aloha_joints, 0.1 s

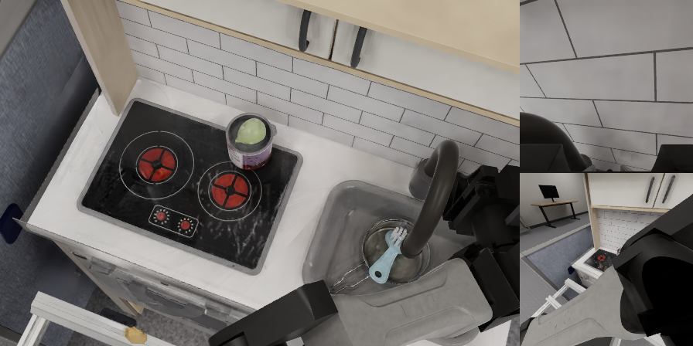R joints -47 144 113 -5 -63 -20, 503 -327 71, 90 34 -27, 28 -93 -22, 27. Camera 109 -189 842, 37 14 -92, 35 -94 0
[-0.819, 2.517, 1.972, -0.092, -1.095, -0.350, 0.36]

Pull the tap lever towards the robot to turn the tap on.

[-0.819, 2.513, 1.962, -0.057, -1.086, -0.329, 0.36]
